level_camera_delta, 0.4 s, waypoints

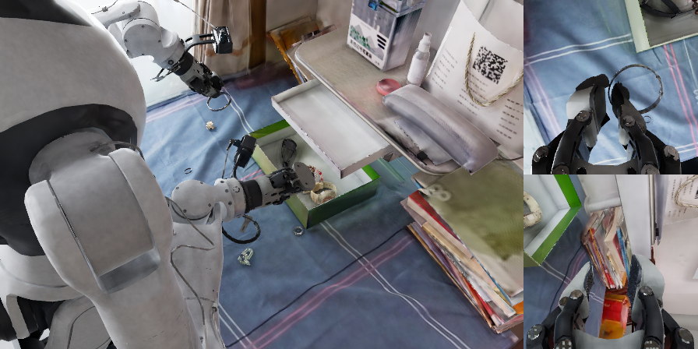R 95 733 600, 89 17 42, 26 -95 -16, 39. L -105 751 890, 56 81 15, 25 0 -97, 3. Camera 920, 1 77 64, 100 -1 0

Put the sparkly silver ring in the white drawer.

R492543496522520542499 L585400444507500474497
